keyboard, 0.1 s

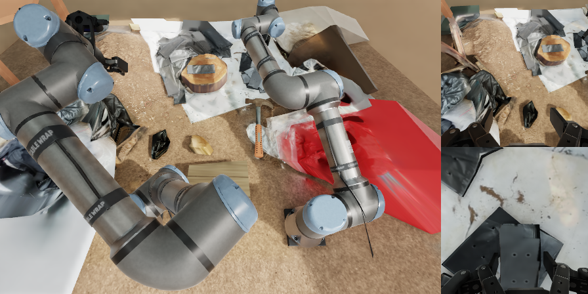R 216 980 1093, 0 100 0, 78 0 62, 72. L -326 586 572, 2 88 48, 100 -2 -1, 88. Camera 1002, 2 88 48, 100 -2 0

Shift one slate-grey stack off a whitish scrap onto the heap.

R> f1 x1
